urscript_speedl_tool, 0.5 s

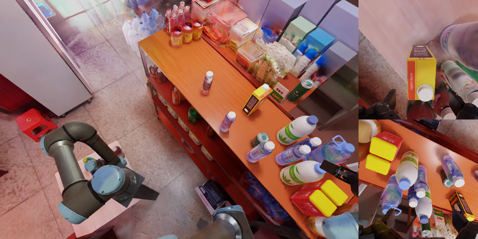R 479 566 86, 25 87 42, -88 2 48, 88. L -581 1542 292, 2 98 21, -100 0 9, 81. Camera 1793, 0 91 41, 100 0 0

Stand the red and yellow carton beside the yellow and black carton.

speedl(in_tool([0.000, 0.000, 0.000, 0.00, 0.00, 0.00]), a=5) # right
rq_move(0) # right
speedl(in_tool([0.027, -0.001, 0.125, 0.00, 0.00, 0.00]), a=5) # left
rq_move(17) # left
